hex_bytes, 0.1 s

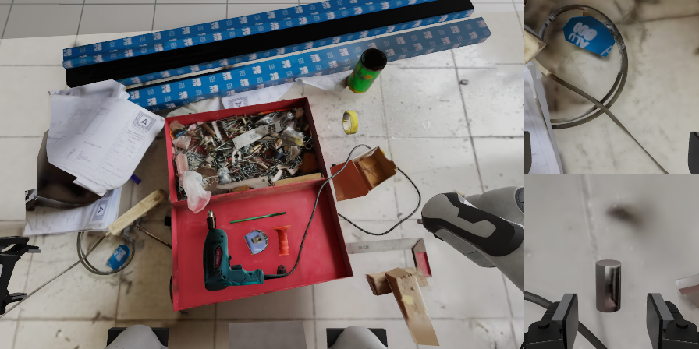R 525 867 92, -1 100 0, -14 0 -99, 38. L -504 633 -42, 0 100 0, -11 0 -99, 83. Camera 927, 0 96 27, 100 0 0

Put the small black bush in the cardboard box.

8007FE8358008008008C3800800800800800800042
